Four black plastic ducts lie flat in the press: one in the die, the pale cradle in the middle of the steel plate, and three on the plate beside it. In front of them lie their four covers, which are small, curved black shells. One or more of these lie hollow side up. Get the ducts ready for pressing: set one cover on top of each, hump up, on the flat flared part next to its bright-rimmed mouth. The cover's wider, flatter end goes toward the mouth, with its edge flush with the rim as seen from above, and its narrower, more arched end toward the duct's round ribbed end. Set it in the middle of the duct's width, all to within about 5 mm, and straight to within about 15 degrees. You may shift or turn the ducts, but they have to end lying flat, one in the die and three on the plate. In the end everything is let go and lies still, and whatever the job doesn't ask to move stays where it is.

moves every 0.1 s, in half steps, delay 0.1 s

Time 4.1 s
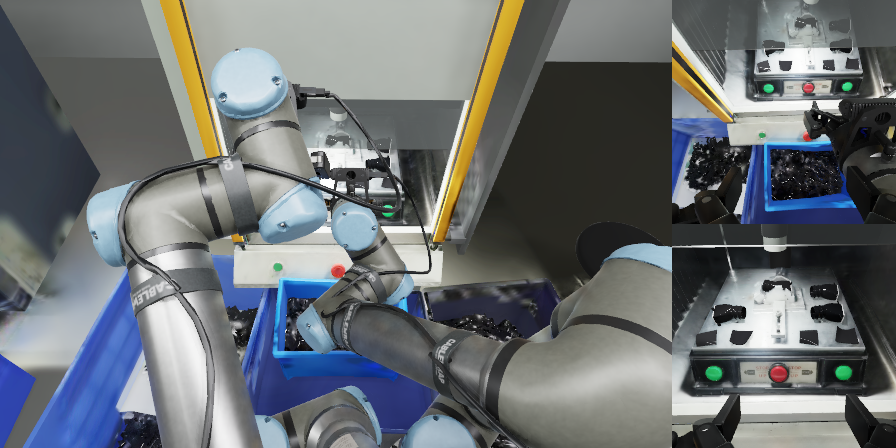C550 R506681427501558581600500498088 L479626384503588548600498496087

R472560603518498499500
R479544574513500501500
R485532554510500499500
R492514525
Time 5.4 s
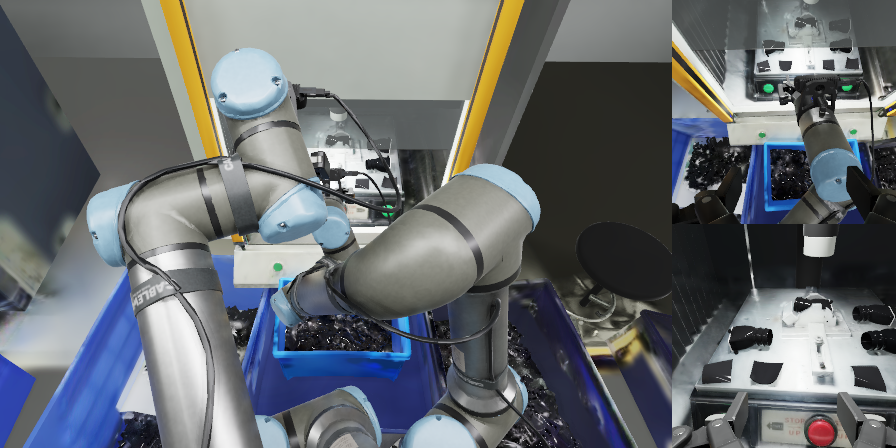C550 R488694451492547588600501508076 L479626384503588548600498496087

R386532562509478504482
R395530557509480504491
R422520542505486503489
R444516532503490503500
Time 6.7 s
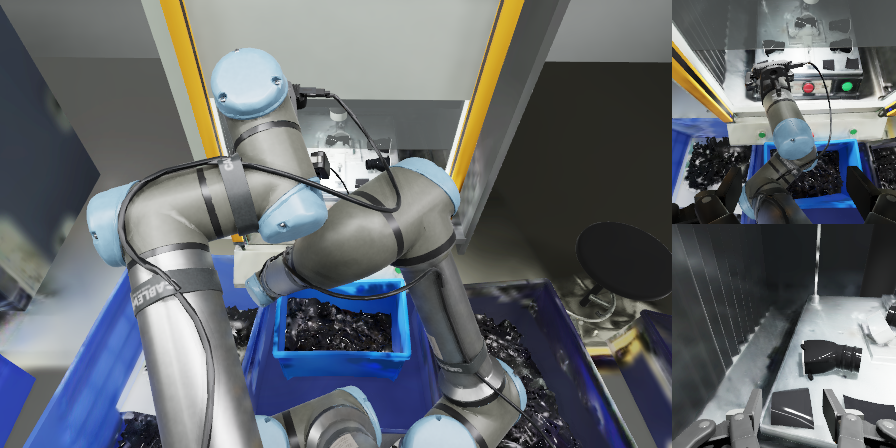C550 R464703467478541588597504523055 L479626384503588548600498496087

R493526521
R498516509
R499512504
R501504502500500500460
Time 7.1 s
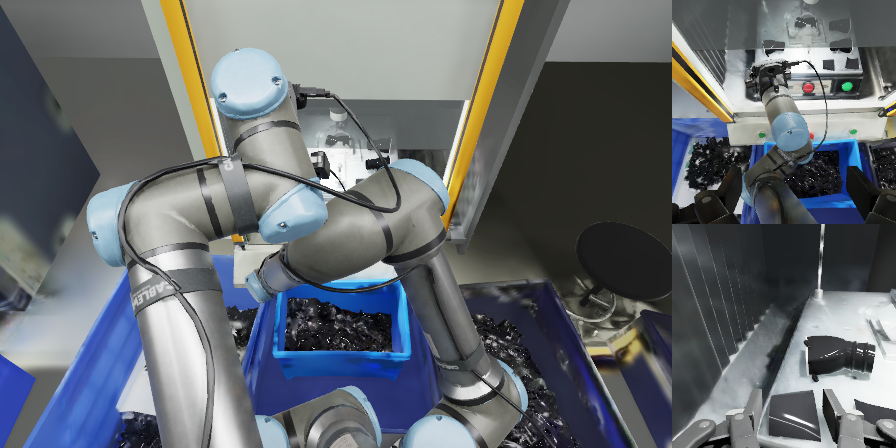C550 R463707470477541588597504523055 L479626384503588548600498496087

R500502500500500500460
R500502500499500498460
R500502500499500498461
R500500500500500500461
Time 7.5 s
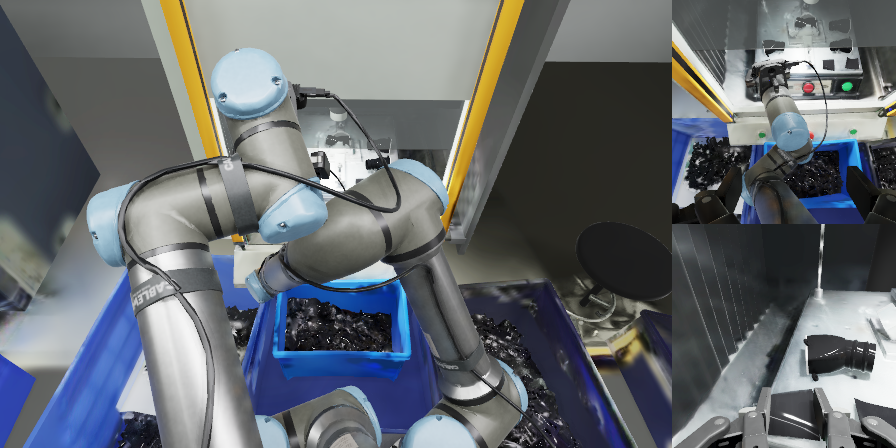C550 R463707471478541588597503523040 L479626384503588548600498496087

R500500500500500500461
hold
R502488499
R502476501
R523450510501502502490
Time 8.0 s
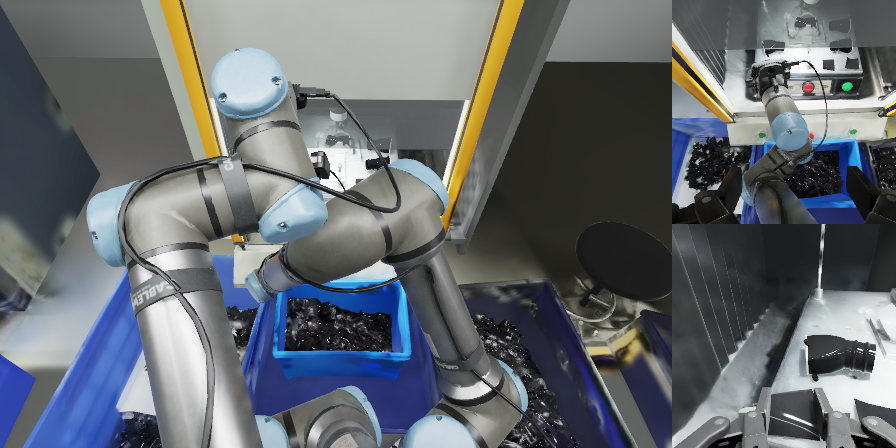C550 R463707471478541588597503523040 L479626384503588548600498496087

R545436519501504502490
R580442534501510504490
R598462542501512504490
R613482550500514506490
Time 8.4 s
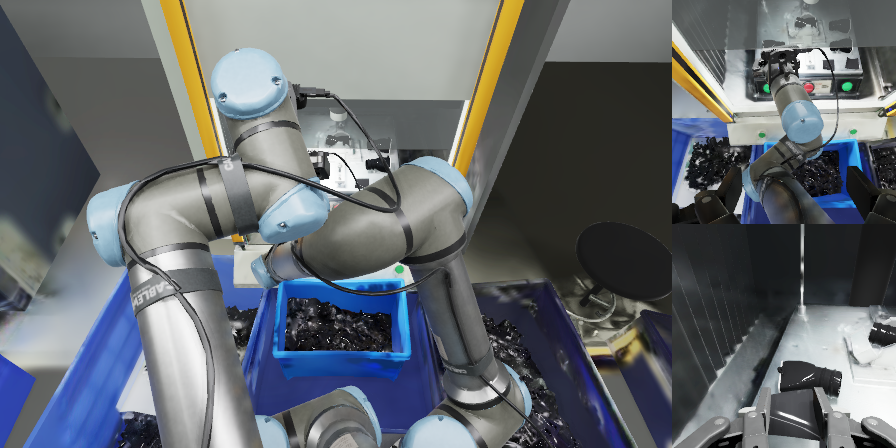C550 R476697476482541589598505518040 L479626384503588548600498496087

R613488550500514506490
R615494550500514506490
R615498550500514506490
R615502550500514506490
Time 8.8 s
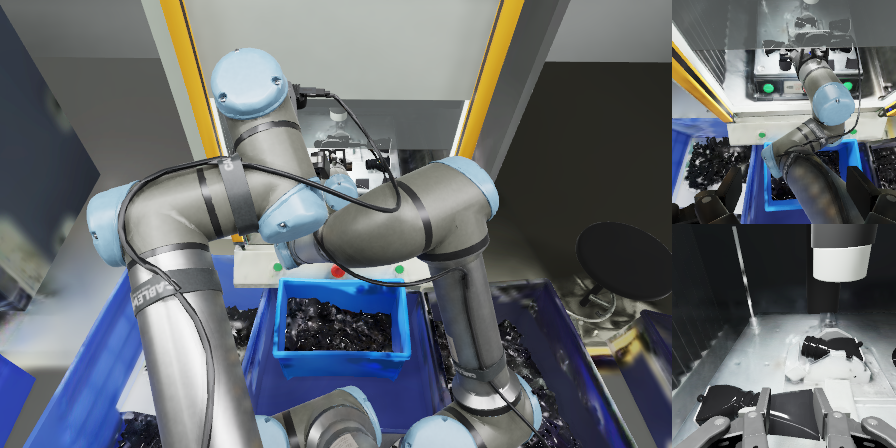C550 R496696485488541591599508509040 L479626384503588548600498496087

R615500552500514506490
R606500546499512504490
R596500540499512504490
R568502529499508504490
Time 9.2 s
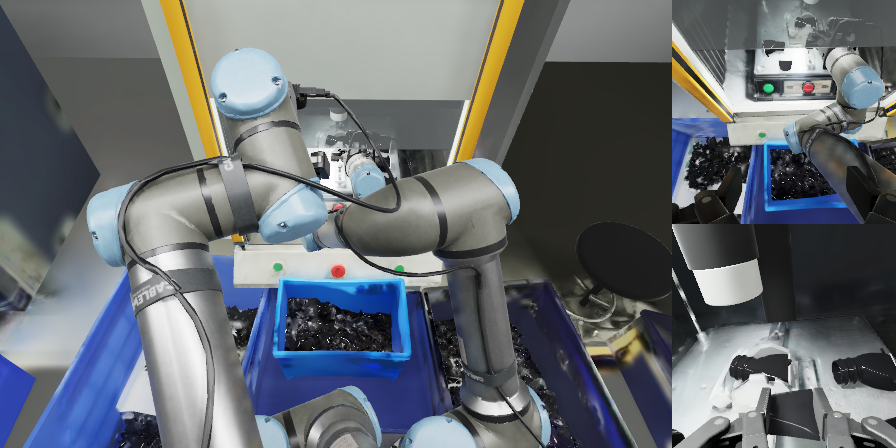C550 R516696493494541591599512501040 L479626384503588548600498496087

R547500520501506504490
R521500509
R509500504
hold
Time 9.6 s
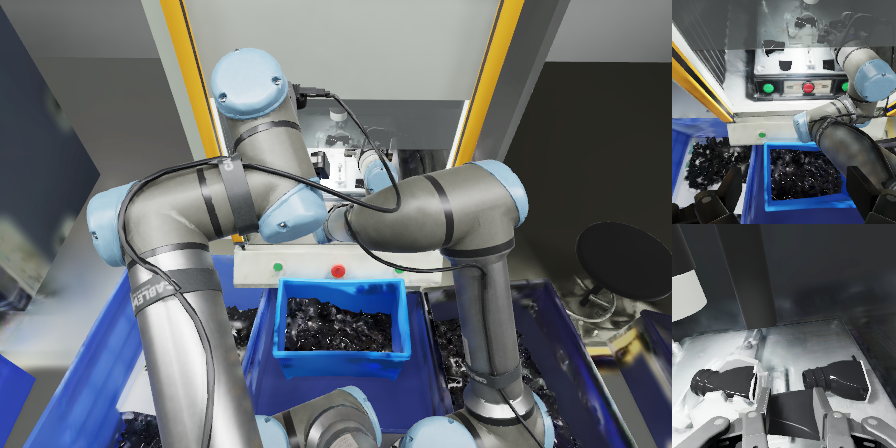C550 R522696496496540591599513499040 L479626384503588548600498496087

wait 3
R511498511500502500490
R525498522502506499490
R554500546504510499490
R574500559506514500490
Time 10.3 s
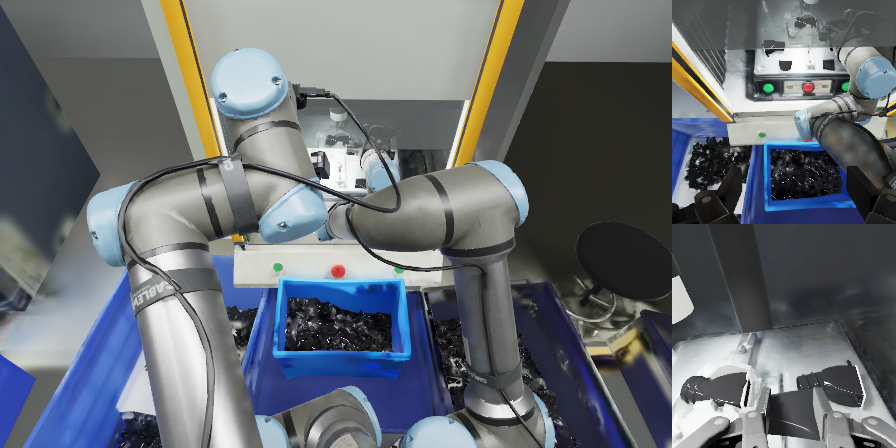C550 R525696498498540592599513497040 L479626384503588548600498496087

R579504564504516501490
R567510555502514499490
R538520533496508499490
R517524516492504500490
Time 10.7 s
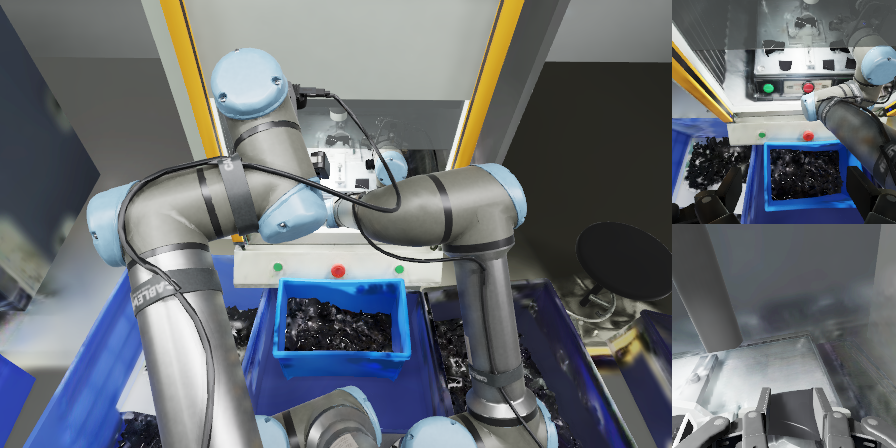C550 R537697509506538592598513488040 L479626384503588548600498496087

R501518502494500502514
R500508500498500501509
R500500500500500500509
R500502500499500498505
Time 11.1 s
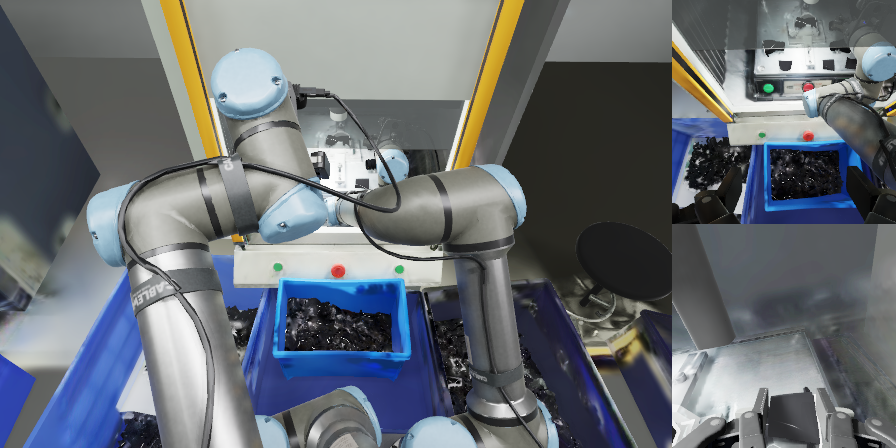C550 R539699510506540591598513487050 L479626384503588548600498496087

hold
hold
hold
hold
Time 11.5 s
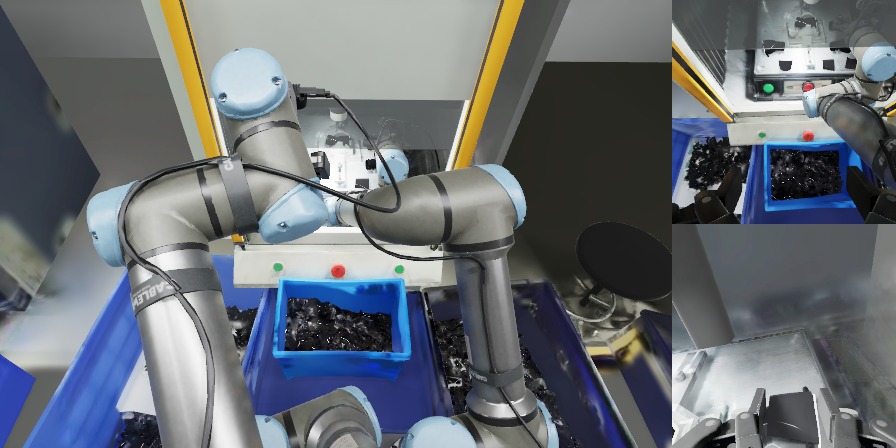C550 R539699510507540591598513487049 L479626384503588548600498496087

R499488496
R495474491
R481478453
R468492420499498498500
R455504386499496496500
R451502381501494496500
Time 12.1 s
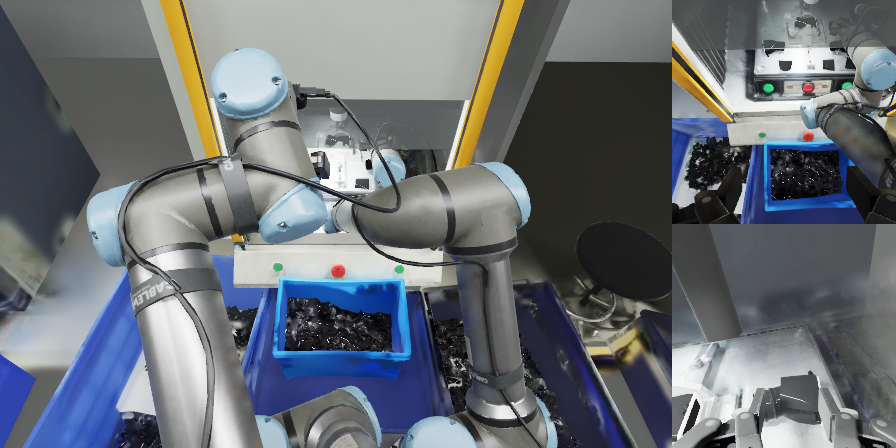C550 R535698500506541591599512488049 L479626384503588548600498496087

R447504373501494496505
R449504373501496496505
R453504380499496496505
R456502392499496496500
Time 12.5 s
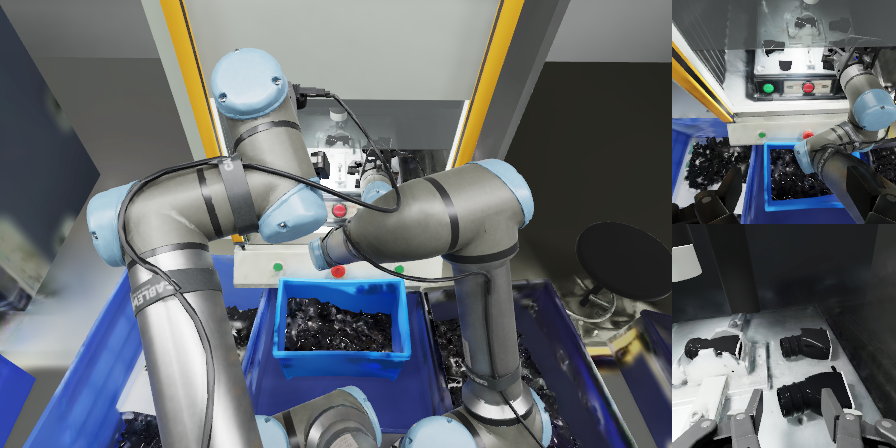C550 R524699475504541591599508491054 L479626384503588548600498496087

R468502422
R477500444
R491498473
R495496489
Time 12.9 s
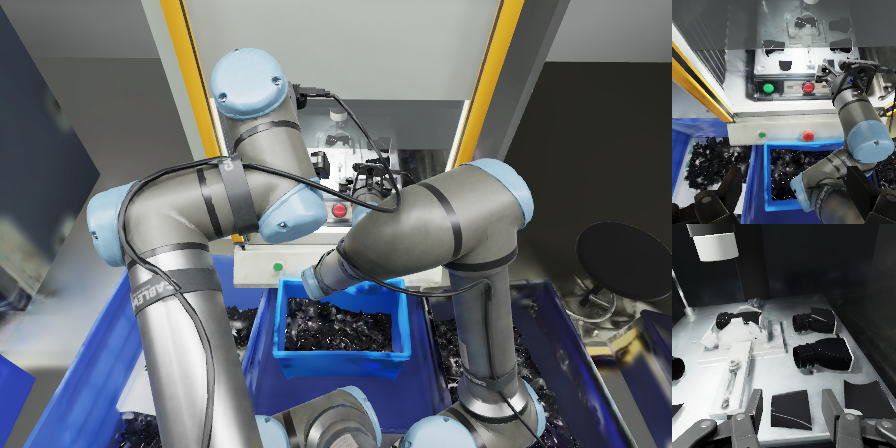C550 R519700463504541591599507493054 L479626384503588548600498496087

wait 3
R502504508
R502512516
R502526531
R503536541
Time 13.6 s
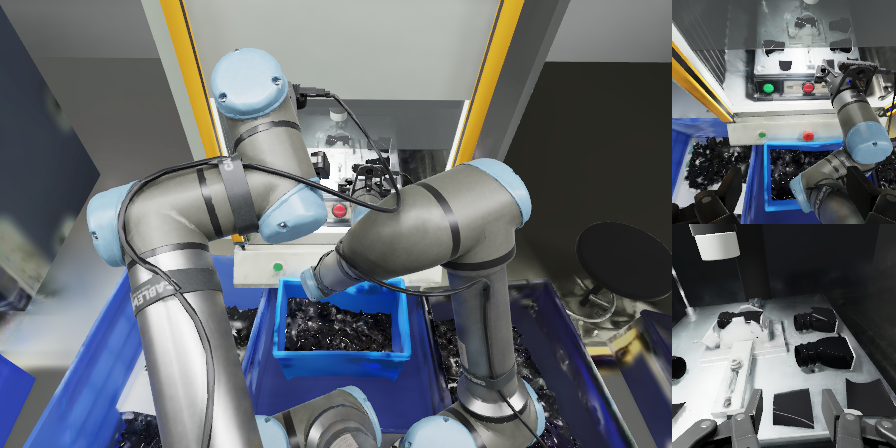C550 R519701466504541591599508493054 L479626384503588548600498496087

R503536534
R502532522
R500520508
R501512504
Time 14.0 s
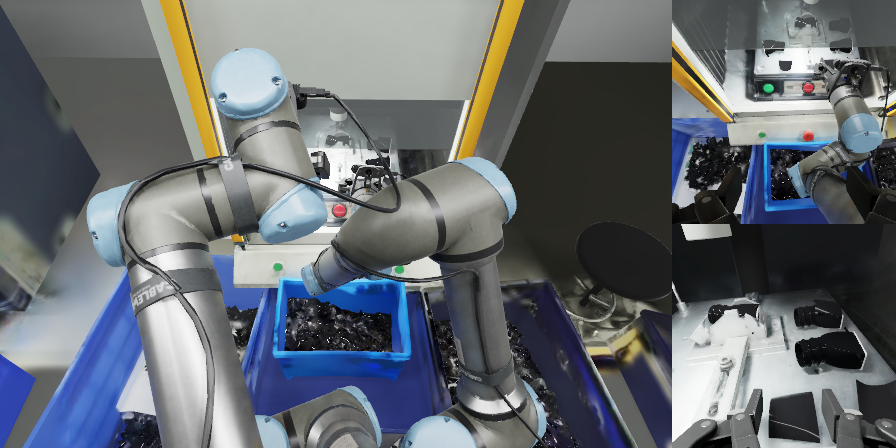C550 R520707470504541591599508493054 L479626384503588548600498496087

R502506499499500498460
R502504499499500498460
R502504499499500498460
R500504500500500500460
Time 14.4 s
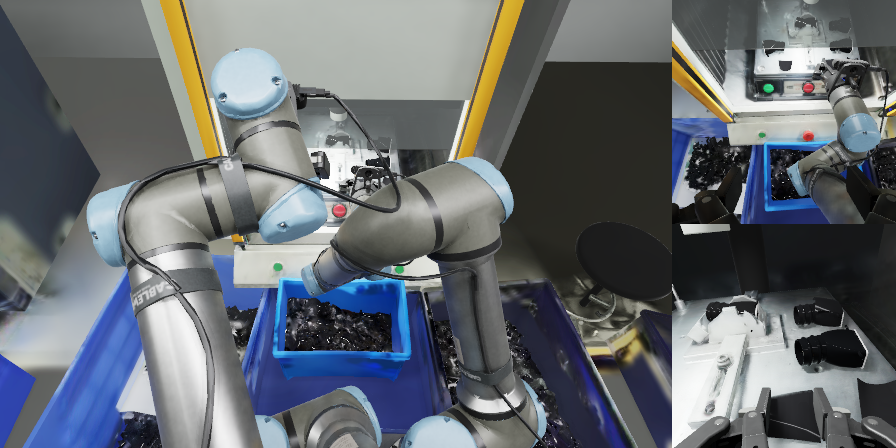C550 R520707471504541591599507493040 L479626384503588548600498496087

R500504500500500500460
R500502500500500500460
hold
R500490500
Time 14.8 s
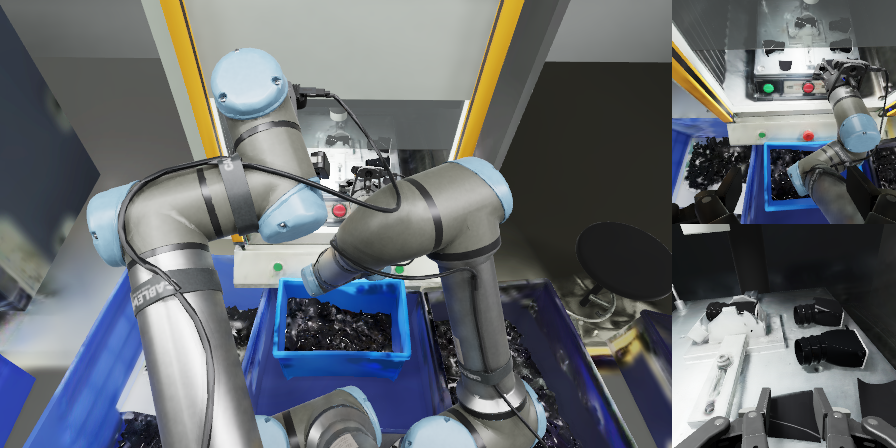C550 R520707471504541591599507493040 L479626384503588548600498496087

R500478500
R509456510501498512490
R520442520502498524490
R522446521503500526490
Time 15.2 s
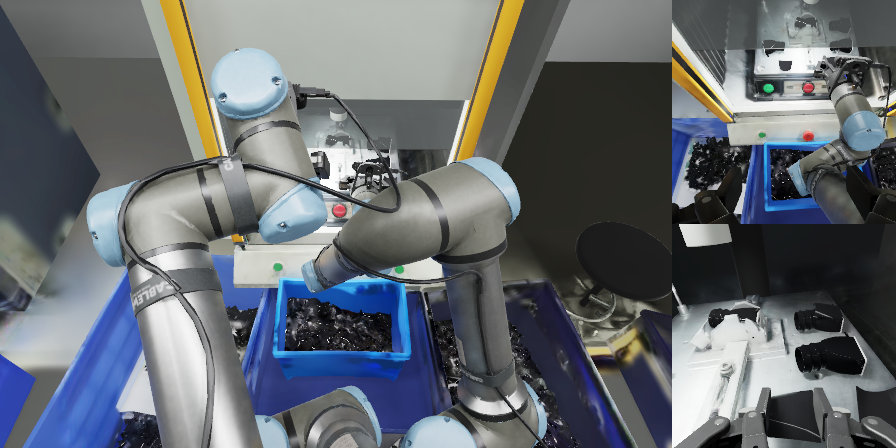C550 R521701472501541591599513493040 L479626384503588548600498496087

R517458516503500520490
R506478509503500510490
R503486505
R500494500
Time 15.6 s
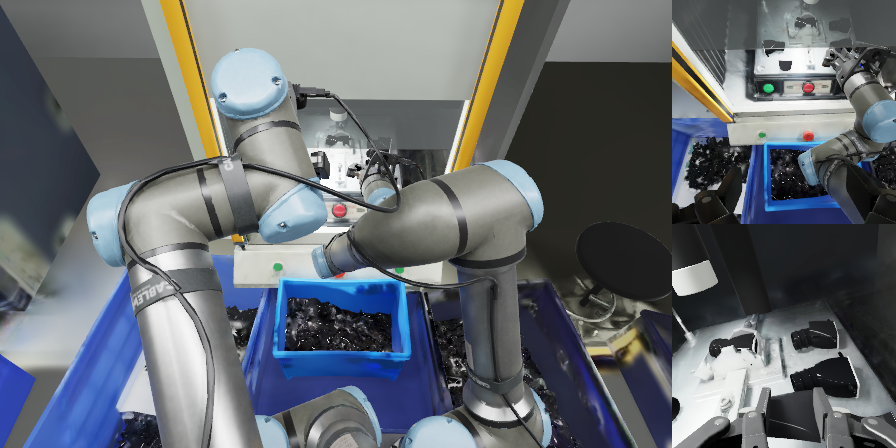C550 R523697474497540592597522494040 L479626384503588548600498496087

R500494500
R500496500
R500496500
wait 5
R511500510
R520500520
R544502542
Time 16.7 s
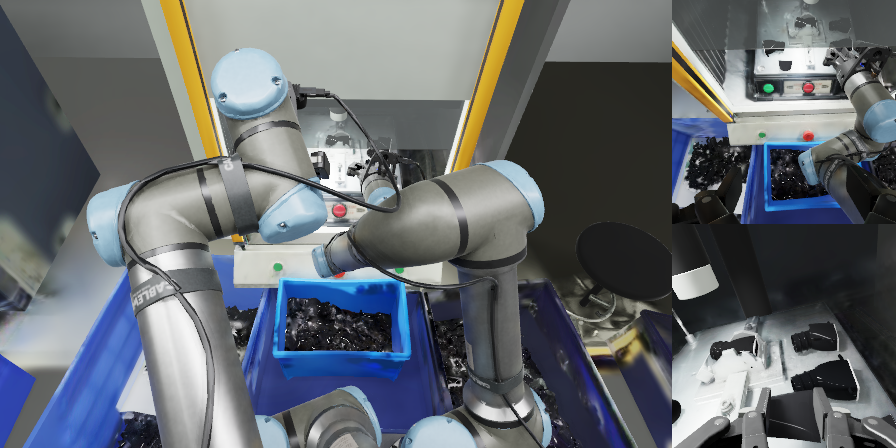C550 R525695475497539592597522494040 L479626384503588548600498496087

R558506555498502499490
R564510559
R553514552
R531522531
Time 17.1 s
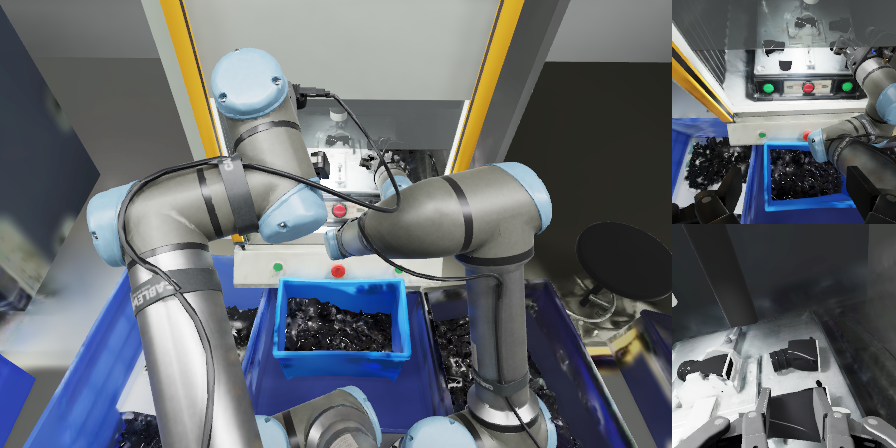C550 R535696485498540592597522493040 L479626384503588548600498496087

R513524517
R501520504500502500514
R501510502500502500509
R500504500500500500509
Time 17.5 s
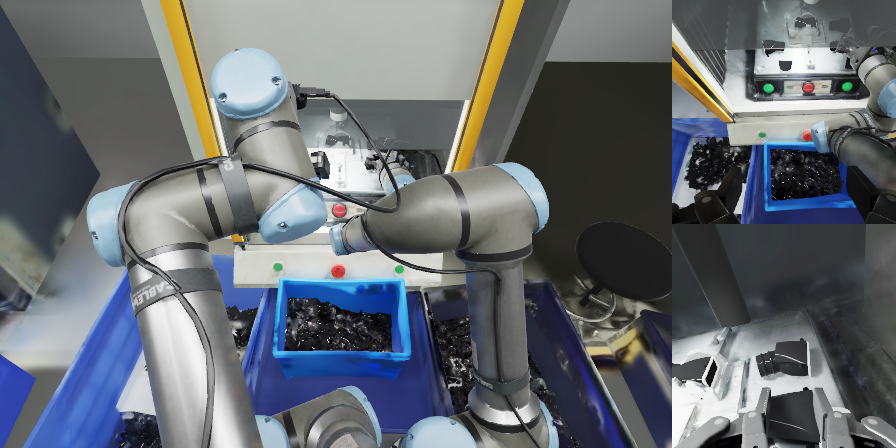C550 R537699487499540592597522492044 L479626384503588548600498496087

R498506501500500500505
R500504500
hold
hold
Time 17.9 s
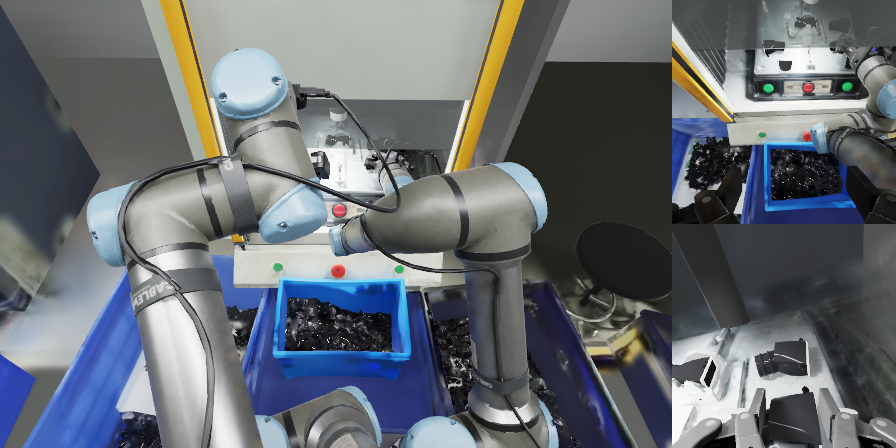C550 R537699487499539592597522492049 L479626384503588548600498496087

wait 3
R500490494
R501476487501500498500
R504482445510506485506
R504496408518510474506
R505512379523514469511
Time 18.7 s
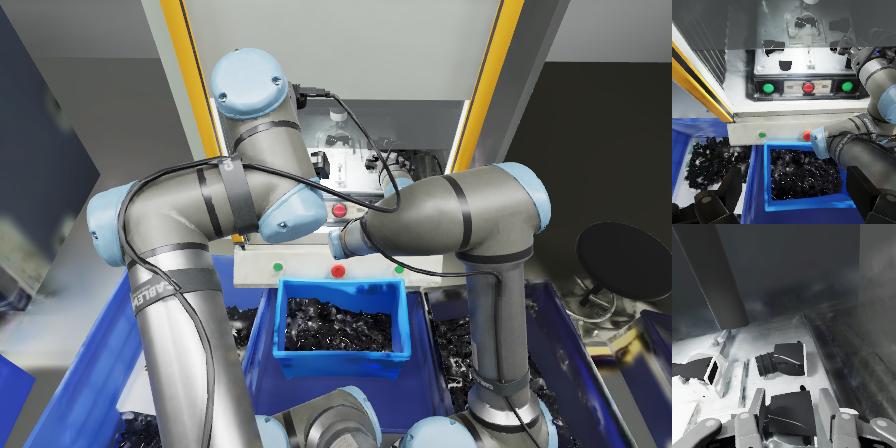C550 R537698479505535594598514490054 L479626384503588548600498496087

R505508381523512471506
R504508408517510479507
R503508435512506484500
R500504471504504493500
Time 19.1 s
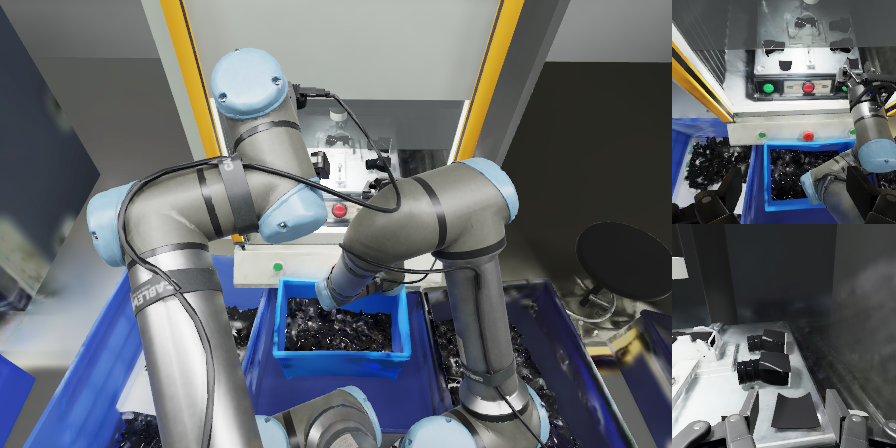C550 R538699462515523596599502485061 L479626384503588548600498496087

R499502488
hold
hold
hold
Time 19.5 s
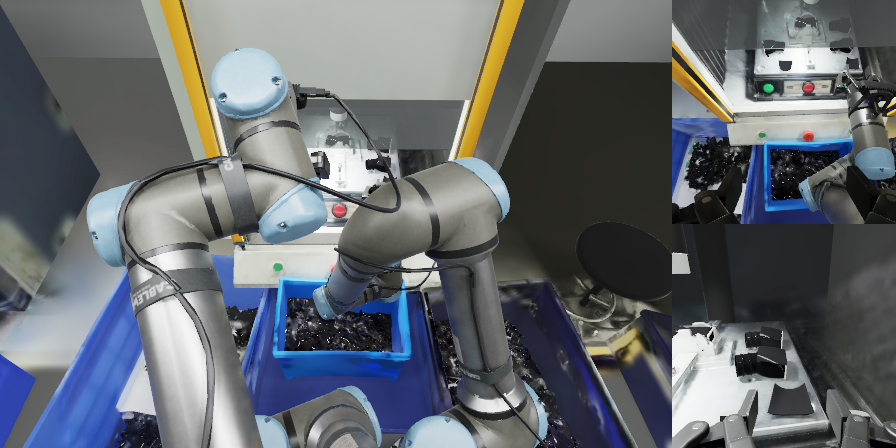C550 R538700459516522596599500483062 L479626384503588548600498496087

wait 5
R502506508
R504512514
R506526529500498500500
R508534537
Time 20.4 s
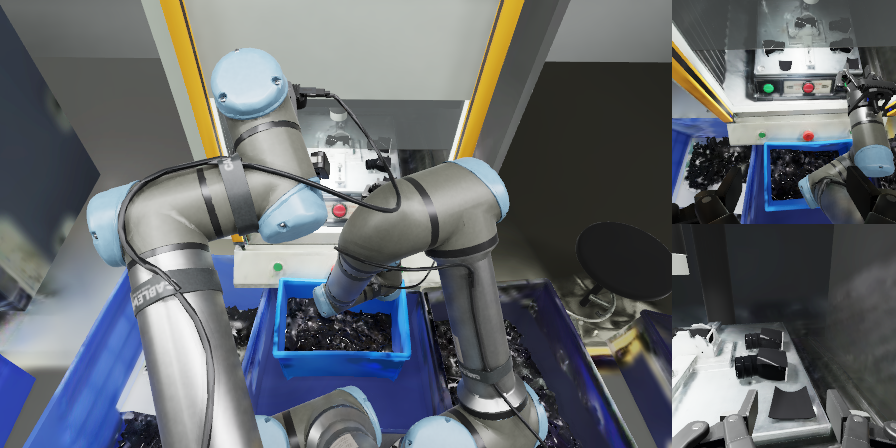C550 R538701462516521596599500484062 L479626384503588548600498496087

R507534533
R505530519
R502520508
R503514503
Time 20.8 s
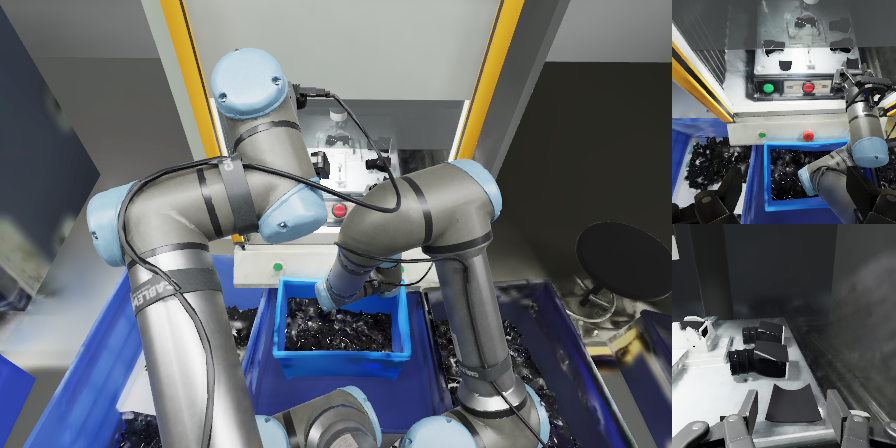C550 R539706466515521597599500484062 L479626384503588548600498496087

R502508499500500500460
R502506499500500500460
R502504499500500500460
R500504500500500500460
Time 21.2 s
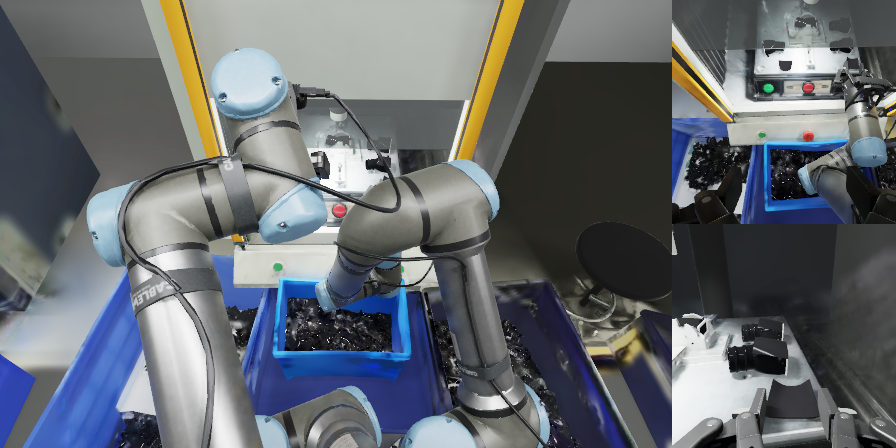C550 R539706467515521597599500484048 L479626384503588548600498496087

R502504499500500500460
R500504500500500500460
hold
hold
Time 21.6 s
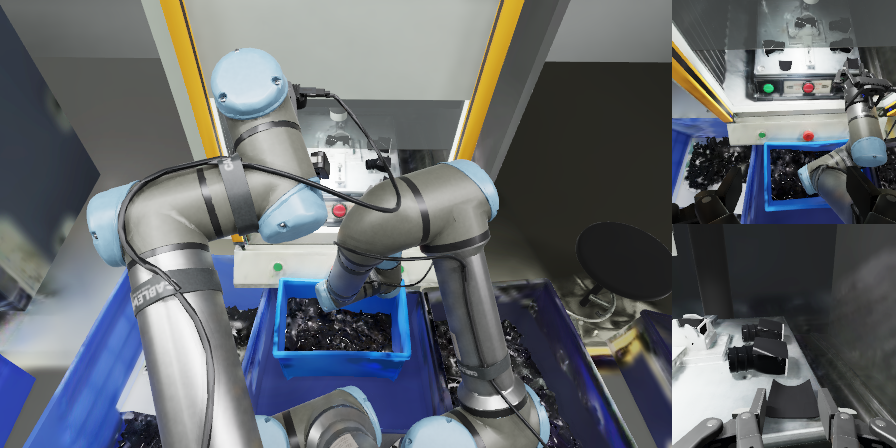C550 R539706467515521597599501484048 L479626384503588548600498496087

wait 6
R500492500498498492490
R500480500496496486490
R498470501492486456490
R498468501490478432490
R494472502489468406490
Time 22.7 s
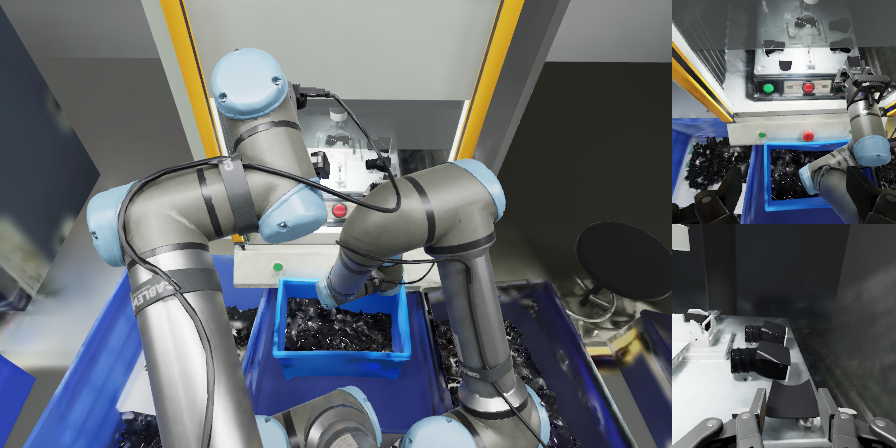C550 R539703467513522597597477492048 L479626384503588548600498496087

R492474502491462397490
R488480503494456392490
R488484503494454392490
R486488504496452393490
